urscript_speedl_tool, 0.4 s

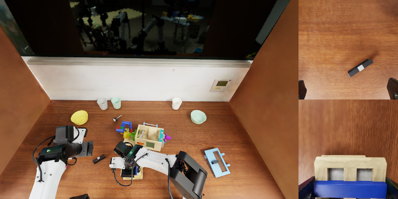R -106 820 237, -28 96 1, -5 -2 100, 66. L -319 687 299, -1 87 48, 100 0 3, 84. Camera 886, 2 73 69, 100 -3 0

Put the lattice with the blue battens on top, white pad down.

speedl(in_tool([0.002, -0.001, 0.010, 0.00, 0.04, -0.01]), a=5) # right
rq_move(106) # right
speedl(in_tool([0.000, 0.000, 0.000, 0.00, 0.00, 0.00]), a=5) # left
rq_move(26) # left
